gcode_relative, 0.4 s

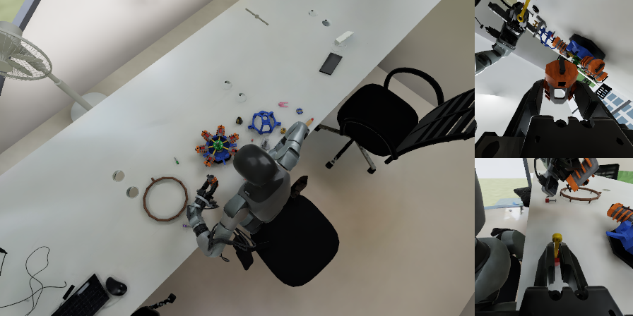R 100 -25 56, 12 94 -33, 99 -13 -1, 6. L 183 125 120, 33 -93 -16, 74 36 -57, 44. Camera -76 196 1235, 23 -20 -95, -68 -74 -1

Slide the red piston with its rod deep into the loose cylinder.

T1 G91 G1 X0.0 Y0.0 Z0.0 A0.0 B0.0 C0.0 S0.0
T2 G91 G1 X6.1 Y-28.1 Z-7.0 A0.5 B-13.9 C-12.1 S0.0
